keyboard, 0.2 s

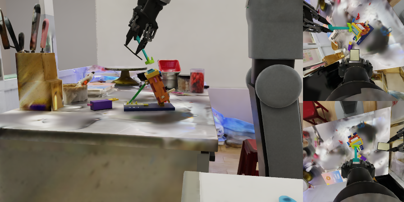R -58 -49 1181, -19 98 6, -37 -2 -93, 34. L -66 -7 983, -47 84 28, 64 53 -55, 53. Camera 236, 0 18 98, 100 0 0

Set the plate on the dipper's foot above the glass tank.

R> x34 L> d15 r11 w11 k4 e6 j3 x40
